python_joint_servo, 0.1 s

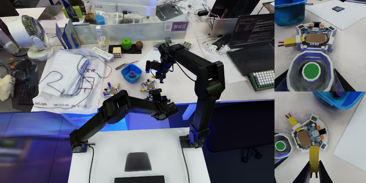R joints 18 107 86 -56 -14 -61, 371 -139 99, 11 28 -95, 98 -18 6, 13. L joints -73 139 93 -27 -65 -72, 279 -109 17, 89 14 -44, 16 -99 1, 62. Camera -171 -9 830, 52 0 -85, -4 -100 -2
right.servo_j([0.312, 1.876, 1.507, -0.971, -0.236, -1.056])
right.gripper.move(0.013)
left.servo_j([-1.279, 2.422, 1.626, -0.468, -1.126, -1.254])
left.gripper.move(0.062)

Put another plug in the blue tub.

right.servo_j([0.439, 2.040, 1.806, -1.079, -0.134, -0.892])
right.gripper.move(0.000)
left.servo_j([-1.274, 2.428, 1.622, -0.481, -1.101, -1.261])
left.gripper.move(0.021)
